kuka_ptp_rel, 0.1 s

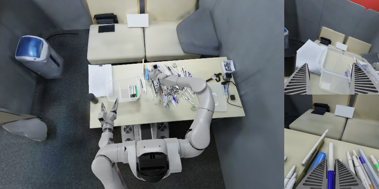R joints 22 -28 -136 -84 122 2 -24, 702 -80 21, 64 21 -74, 31 -95 1, 23. L joints 141 -18 -10 -167 -18 31 -11, 354 272 207, 93 3 -37, 15 -94 31, 119. Camera 33 34 1272, 32 -1 -95, -6 -100 -1

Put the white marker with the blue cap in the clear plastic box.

R: PTP_REL {A1 -0.07, A2 0.04, A3 -0.05, A4 -0.12, A5 -0.19, A6 0.25, A7 -0.32}
R: GRIP(7.6)
L: GRIP(119.0)
